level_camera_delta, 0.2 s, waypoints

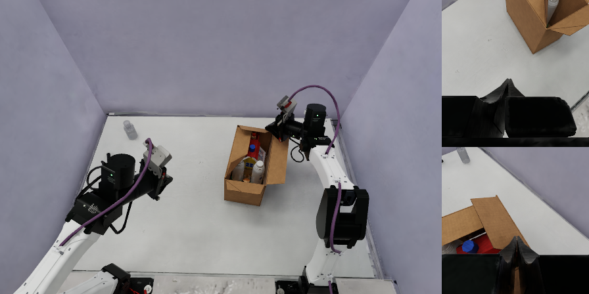R 169 757 606, -74 27 62, 64 1 76, 0. L -160 692 360, 59 47 66, 74 0 -67, 0. Camera 980, -1 83 56, 100 1 0

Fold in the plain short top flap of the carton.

R490519478496499500500 L494515497497498503500
